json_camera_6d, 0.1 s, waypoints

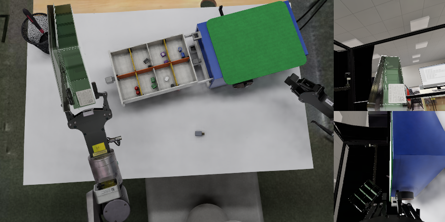R 322 -77 740, -77 -62 12, 1 17 99, 19. L -169 -36 583, -21 -94 -26, 95 -26 18, 43. Camera 816, 0 -17 -98
{"right": {"position": [0.322, -0.077, 0.740], "rotation": [0.634, -0.763, 0.126, 0.009, 0.170, 0.985], "gripper": 0.019}, "left": {"position": [-0.169, -0.036, 0.583], "rotation": [0.242, 0.212, -0.947, 0.948, -0.260, 0.185], "gripper": 0.043}}

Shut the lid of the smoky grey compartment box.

{"right": {"position": [0.322, -0.077, 0.740], "rotation": [0.635, -0.763, 0.126, 0.008, 0.170, 0.985], "gripper": 0.020}, "left": {"position": [-0.174, -0.026, 0.584], "rotation": [0.326, 0.183, -0.927, 0.923, -0.274, 0.270], "gripper": 0.000}}
